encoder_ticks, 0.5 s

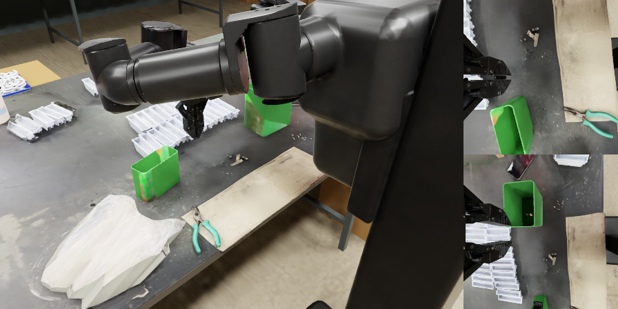R joints -97 -46 87 -90 1 -49 86, 454 -151 300, 8 10 -99, -5 99 9, 30. L joints -79 44 -88 -97 -18 -37 -81, 405 138 144, 0 0 -100, 2 100 0, 7. Camera -404 630 740, 64 -50 -58, -62 -79 0
948,1529,3033,1025,2064,1493,3031,30,1149,2547,1047,949,1843,1628,1124,7

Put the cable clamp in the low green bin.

948,1529,3033,1025,2064,1493,3031,31,1117,2718,1083,882,1925,1699,1079,0
